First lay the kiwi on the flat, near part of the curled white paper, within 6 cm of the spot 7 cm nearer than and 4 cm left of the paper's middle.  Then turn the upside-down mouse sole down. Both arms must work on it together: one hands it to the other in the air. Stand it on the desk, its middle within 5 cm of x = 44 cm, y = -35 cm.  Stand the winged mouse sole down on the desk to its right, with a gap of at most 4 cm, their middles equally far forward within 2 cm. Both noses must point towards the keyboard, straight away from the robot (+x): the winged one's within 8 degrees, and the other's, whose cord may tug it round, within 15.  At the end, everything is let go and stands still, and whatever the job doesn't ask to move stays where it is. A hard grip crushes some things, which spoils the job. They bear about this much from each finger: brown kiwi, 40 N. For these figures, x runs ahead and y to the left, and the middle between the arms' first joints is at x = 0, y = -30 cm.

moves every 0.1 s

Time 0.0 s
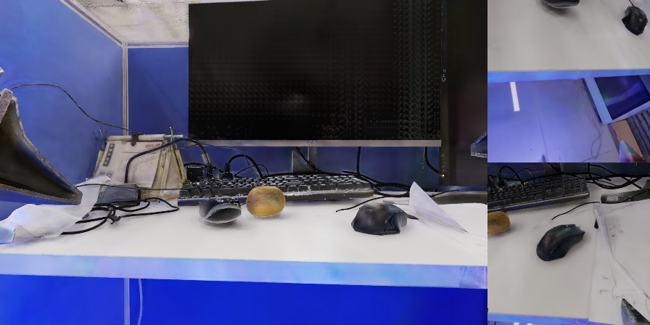C502 R562504319491524597599510506087 L461516312555545571583458463088

R490501511497504504500
R480501521494508508500
R481491523498510511500
R482485527501513514500
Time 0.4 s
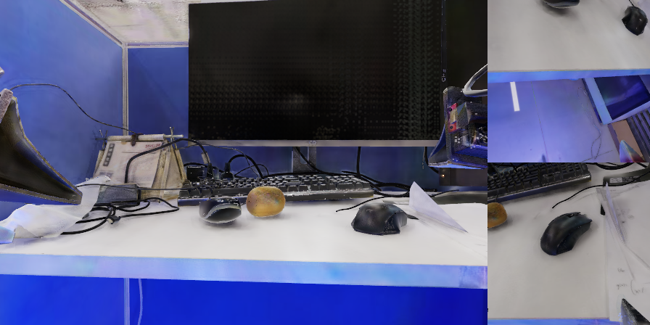C502 R556507325496534594599516498087 L461516312555545571583458463088

R479491528498513513500
R481493524498512512500
R481494524497512512500
R480497526495513512500
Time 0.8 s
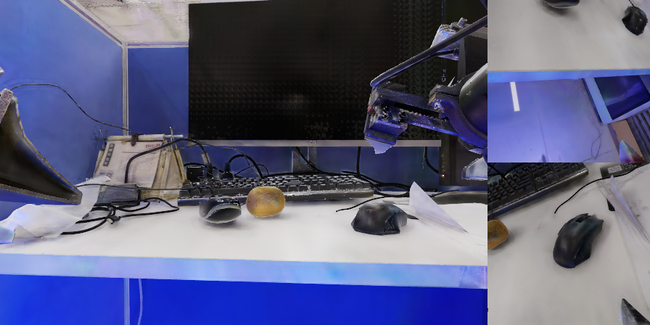C502 R547505335504540592595528483087 L461516312555545571583458463088

R482498522495511510500
R483501521494511510500
R480502523493512510500
R482502520494511509500
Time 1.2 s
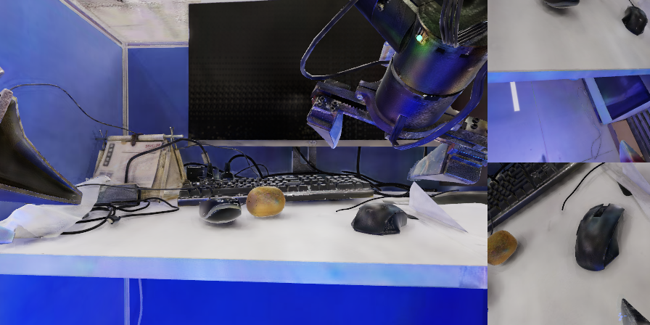C502 R538506345509548587587538469087 L461516312555545571583458463088

R483502520494511509500
R481502523493512509500
R483501520494511508500
R483503519493511508500
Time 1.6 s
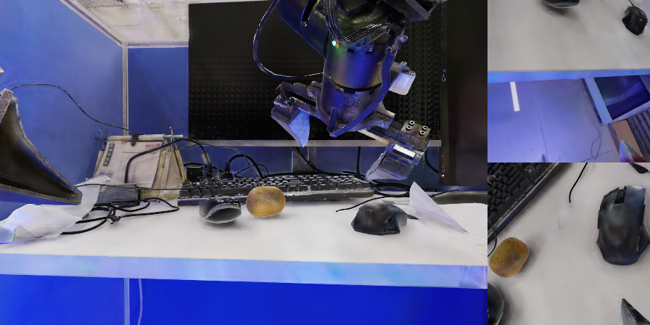C502 R531506353514556582579544457087 L461516312555545571583458463088

R480503522492511509500
R482503519493509508500
R482504518493510508500
R480503521492511509500
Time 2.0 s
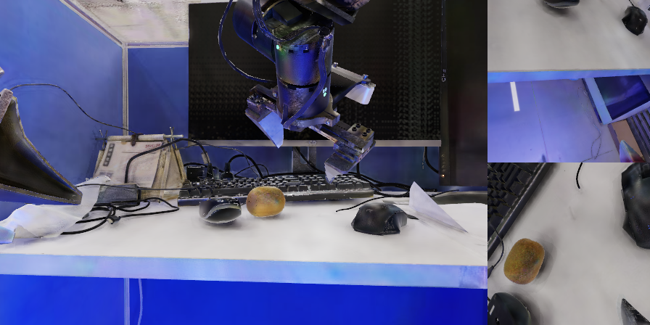C502 R520507363517565574566549442087 L461516312555545571583458463088

R482503518493510509500
R483503518492510508500
R482503519492510508500
R484503517493509508500
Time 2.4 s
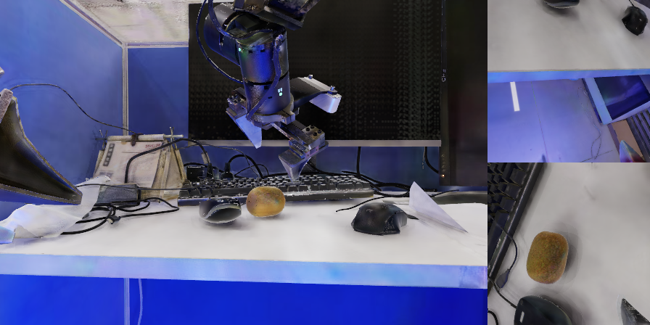C502 R512507372516573566552551431087 L461516312555545571583458463088

R493503508495506504500
R495502506495505503500
R493500508496505503500
R493501508496505503500
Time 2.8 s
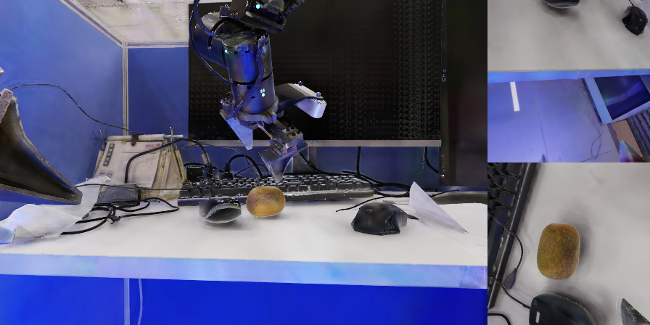C502 R508508376516577561544550426087 L461516312555545571583458463088

R495501505496504502500
R497501504497504502500
R498500503498503501500
R498500504498503501500
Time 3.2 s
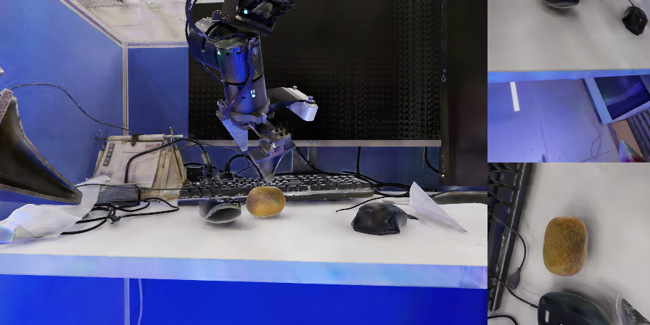C502 R505509379515580558539549422087 L461516312555545571583458463088

R497500504498503501500
R498500503497503501500
R500500501
R502500499
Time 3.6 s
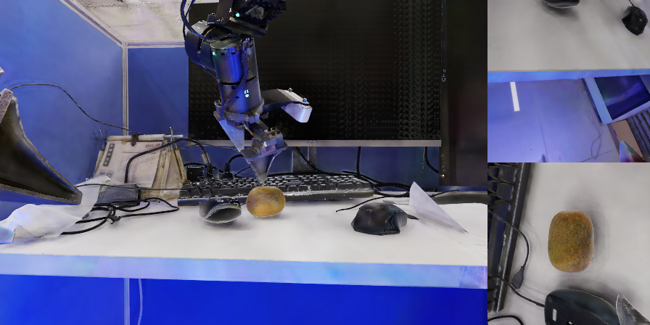C502 R503509380515581556536548420087 L461516312555545571583458463088

R503499499
R503499499
R503499499
R502499499
R502499499
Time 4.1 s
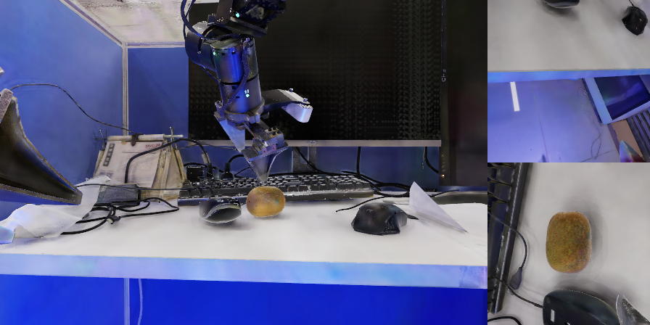C502 R504509380516582556536548420087 L461516312555545571583458463088

R502499500
hold
hold
R507510509495501501489
R513520517490502502489
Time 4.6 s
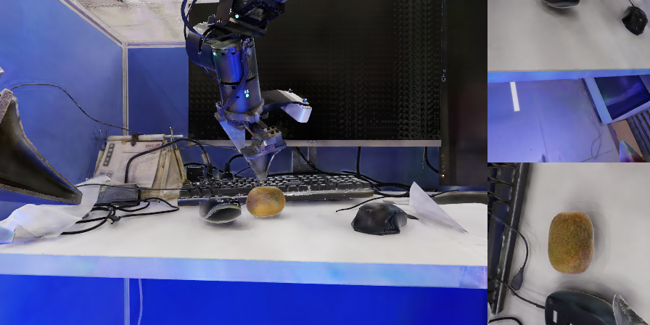C502 R504509381515582555536547420083 L461516312555545571583458463088

R515526518487502503493
R511526512491501501500
R504522507495499500500
R497517506498497501500
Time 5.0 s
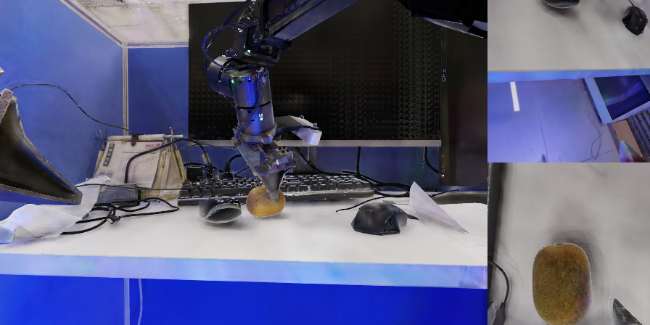C502 R510518387516588545531539413076 L461516312555545571583458463088

R499514507
R500511507
R500510505
R499509504
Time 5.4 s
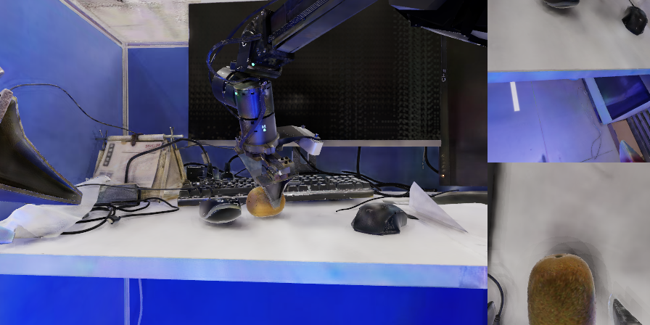C502 R511523390515588545532538413076 L461516312555545571583458463088

R498508504
R498509504
R498508504
R498506504
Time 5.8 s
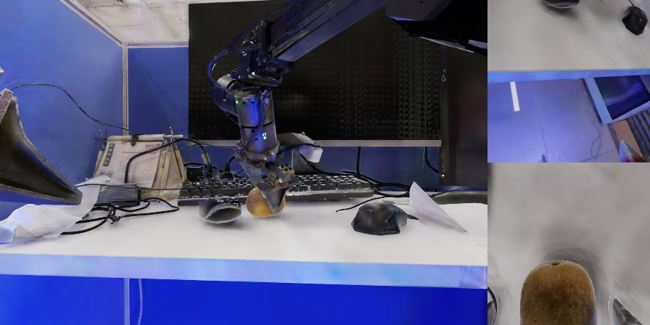C502 R511526391516588544532538413076 L461516312555545571583458463088

R498504503500499501462
R498502502500499501462
R497501501500499501476
R497500501500499501492
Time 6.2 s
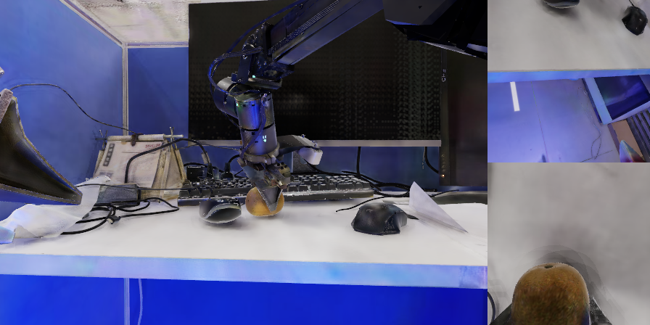C502 R511526391516588544532538413045 L461516312555545571583458463088

R497500501500499501494
R497500500500499501494
R498500500500499501494
R498500500500499501504
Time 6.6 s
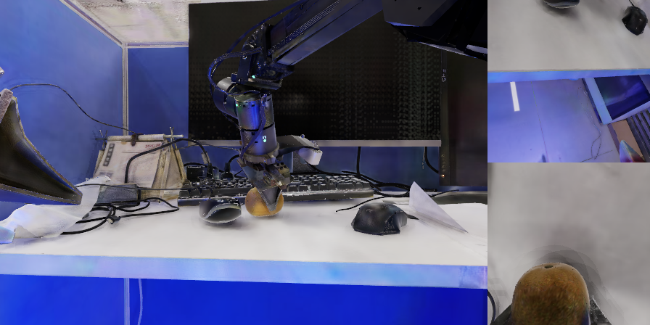C502 R511527391515588544532538413044 L461516312555545571583458463088

hold
hold
hold
R500489495
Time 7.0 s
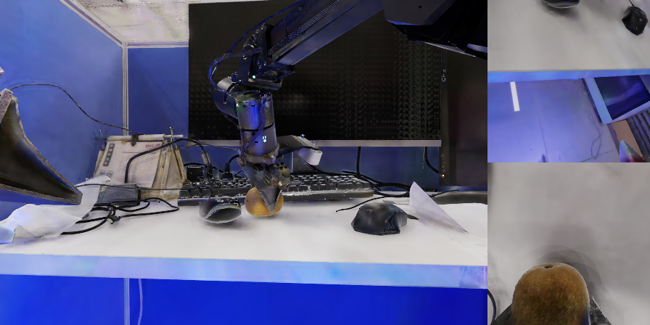C502 R511526391514588544532538413044 L461516312555545571583458463088

R502478490
R507467485
R512460485
R514460484
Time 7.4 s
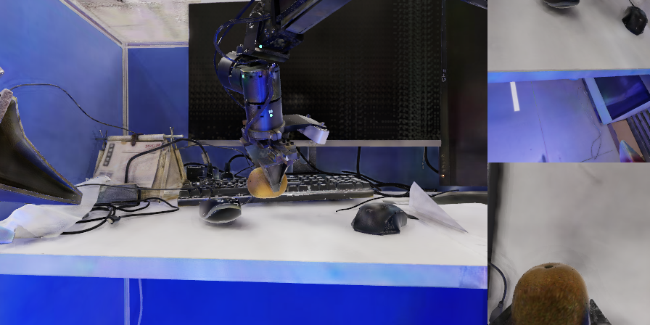C502 R512516386512589544533538413044 L461516312555545571583458463088

R511475490
R519484490501495498500
R529487487501489498500
R524483493503490499500
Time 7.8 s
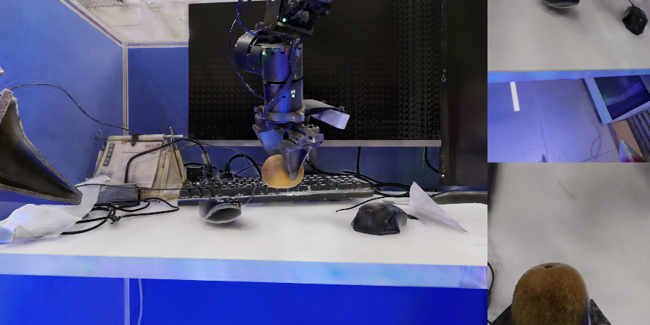C502 R519511379509590543540536416044 L461516312555545571583458463088

R527485499505489500500
R531494494503486499500
R531496493502486499500
R532493496504486499500 L507495511496497503500
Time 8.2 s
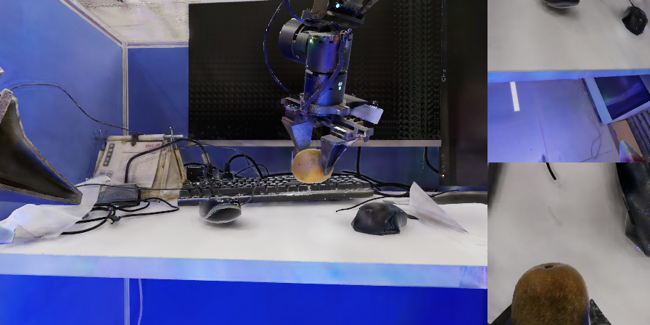C502 R531510376501590544552537424044 L462517312554547570583458464088

R534494495503485499500 L513491522493493505500
R530494494502486499500 L515484527495491505500
R531495494503486499500 L514484528495490505500
R533496492503484499500 L515487528492490506500
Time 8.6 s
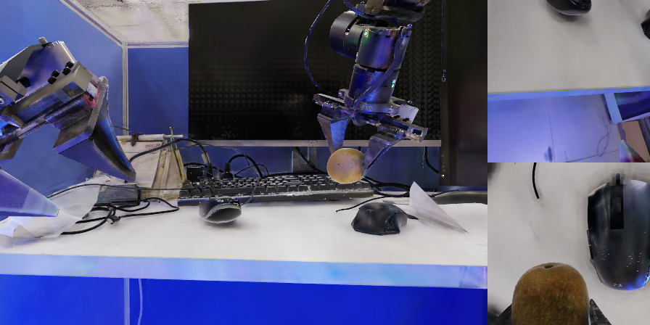C502 R543509371492589544565538434044 L468512322543558569589462476088

R530496493502485500500 L513491526492491506500
R531496494502485499500 L512493525492491507500
R533497492502484499500 L513493526491491508500
R530497492502485499500 L512493524492491507500
